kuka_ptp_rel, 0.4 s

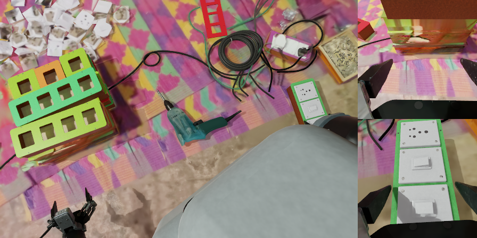R joints -129 72 51 82 40 13 -15, -12 -526 66, 60 -24 -76, -37 -93 0, 101. L joints 117 -62 -50 -114 -24 8 17, 301 343 225, 80 -19 -57, -24 -97 -1, 101. Camera 128 41 1216, 16 -12 -98, -61 -79 0

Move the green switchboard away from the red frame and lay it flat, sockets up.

R: PTP_REL {A1 0.82, A2 -1.53, A3 -2.15, A4 -1.78, A5 1.19, A6 1.51, A7 0.95}
